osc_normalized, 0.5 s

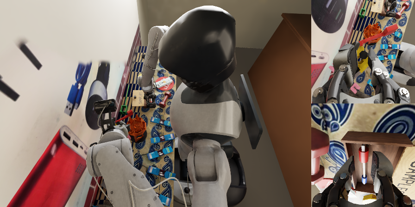R 268 -344 32, -14 1 -99, 98 12 -14, 30. L 342 107 501, 24 -71 -67, -95 -32 0, 14. Camera 168 380 1055, 5 -57 -82, -100 -9 0

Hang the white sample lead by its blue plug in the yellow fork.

[-0.006, 0.002, -0.049, 0.000, 0.000, 0.000, 0.51, -0.220, -0.009, -0.008, 0.000, 0.003, 0.004, 1.00]
